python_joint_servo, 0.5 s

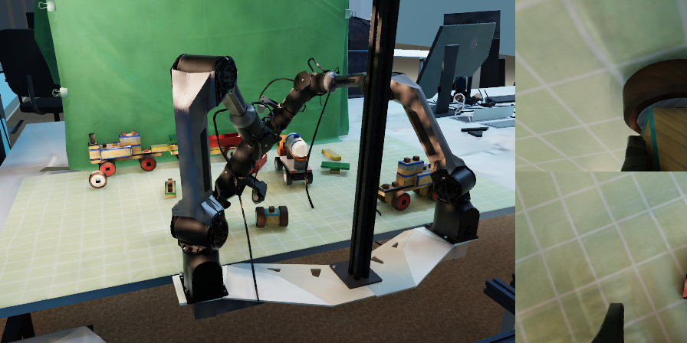R joints 24 126 -112 28 55 -58, 470 -1 118, 25 51 -82, 93 -36 6, 72. L joints -47 90 -40 33 61 47, 210 226 44, 22 45 -87, -90 43 -1, 43. Camera -689 424 499, 88 -31 -36, -33 -94 0
right.servo_j([0.417, 2.198, -1.957, 0.492, 0.952, -1.005])
right.gripper.move(0.072)
left.servo_j([-0.818, 1.568, -0.706, 0.574, 1.057, 0.827])
left.gripper.move(0.043)

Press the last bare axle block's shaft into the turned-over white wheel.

left.servo_j([-0.814, 1.553, -0.718, 0.564, 1.081, 0.841])
left.gripper.move(0.031)
